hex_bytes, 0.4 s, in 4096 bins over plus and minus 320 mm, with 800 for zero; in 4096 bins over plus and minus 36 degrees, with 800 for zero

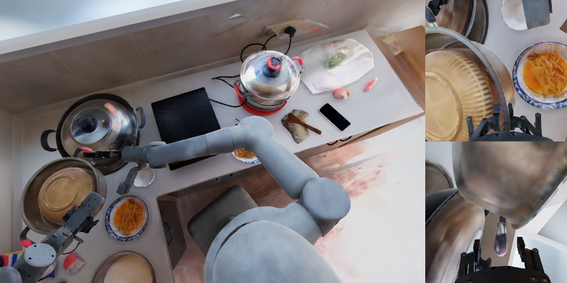R -435 707 185, -97 23 7, -24 -91 -33, 55. L -422 707 -22, -14 90 41, 77 36 -53, 11. Camera 931, 0 95 31, 100 0 0

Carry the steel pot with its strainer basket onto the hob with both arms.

7FF8008067FC80C7FCFFF8027FD7FE800800800FFF
